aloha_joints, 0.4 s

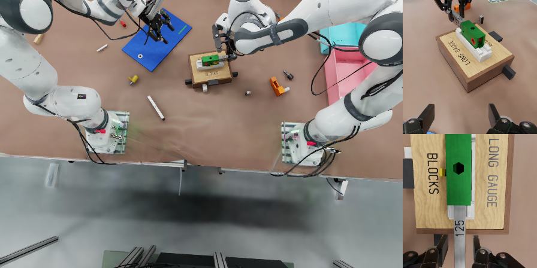R joints 15 16 34 -124 -15 136 -44, 372 -102 128, 0 0 -100, 97 23 0, 35. L joints 4 11 -25 -129 -52 129 125, 439 204 161, -21 -65 -73, -95 31 0, 73. Camera -246 9 1035, 22 1 -98, 6 -100 0
[0.072, 0.195, -0.439, -2.258, -0.905, 2.256, 2.177, 0.86, 0.264, 0.275, 0.590, -2.160, -0.258, 2.375, -0.767, 0.41]

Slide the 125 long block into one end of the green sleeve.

[0.072, 0.195, -0.439, -2.258, -0.905, 2.256, 2.177, 0.87, 0.280, 0.274, 0.592, -2.152, -0.255, 2.371, -0.765, 0.40]
